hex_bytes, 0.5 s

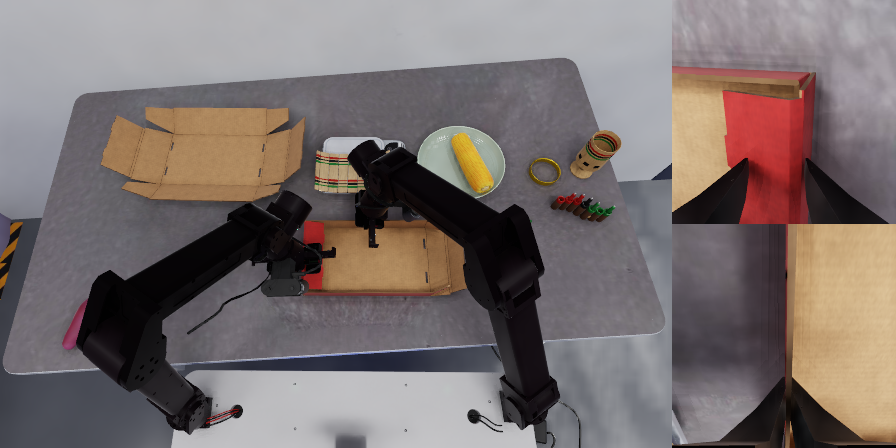R 9 843 378, -26 96 1, -2 0 -100, 2. L -106 830 270, 25 97 0, -97 25 3, 32. Camera 878, -5 91 41, 100 5 0

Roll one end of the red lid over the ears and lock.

80080080080280680AFFF80882688C5BE80C7FBAA9
